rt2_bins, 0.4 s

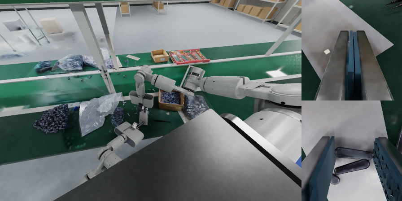R 473 -192 14, 0 0 -100, 73 69 0, 28. L 377 -139 15, 38 -80 -47, -91 -42 -1, 0. Base. Head -28 52. Camera 54 -29 689, 55 -31 -78, -49 -87 0

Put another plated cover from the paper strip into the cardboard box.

0 129 130 152 129 127 129 193 128 128 128 128 128 128 255 128 128 128 128 128
